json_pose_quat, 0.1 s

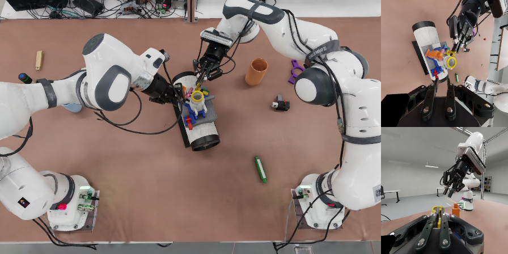R 379 -20 283, -90 44 -1, 44 90 0, 6. L 281 55 316, 0 -53 -85, 1 -85 53, 25. Camera -87 14 1038, 35 0 -94, -1 -100 0
{"right": {"position": [0.379, -0.020, 0.283], "rotation": [0.684, -0.160, -0.694, -0.158], "gripper": 0.006}, "left": {"position": [0.281, 0.055, 0.316], "rotation": [0.277, 0.961, 0.005, 0.000], "gripper": 0.025}}

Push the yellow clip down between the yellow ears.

{"right": {"position": [0.379, -0.019, 0.280], "rotation": [0.682, -0.161, -0.695, -0.159], "gripper": 0.000}}
